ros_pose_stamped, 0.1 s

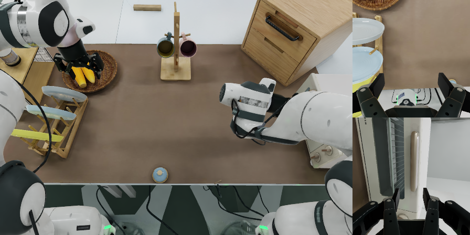R 410 -466 191, -4 -96 -29, 1 -29 96, 45. L 477 352 304, -8 -4 -100, -2 -100 4, 88. Camera -42 42 949, 48 -1 -88, -1 -100 1
right_pose: {position: {x: 0.4104, y: -0.4657, z: 0.1907}, orientation: {x: 0.802, y: -0.010, z: -0.019, w: 0.598}}
right_gripper: {position: 0.0450}
left_pose: {position: {x: 0.4773, y: 0.3520, z: 0.3035}, orientation: {x: 0.999, y: -0.011, z: -0.041, w: 0.020}}
left_gripper: {position: 0.0876}

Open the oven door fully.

right_pose: {position: {x: 0.4113, y: -0.5010, z: 0.1838}, orientation: {x: 0.797, y: -0.011, z: -0.011, w: 0.604}}
right_gripper: {position: 0.0448}
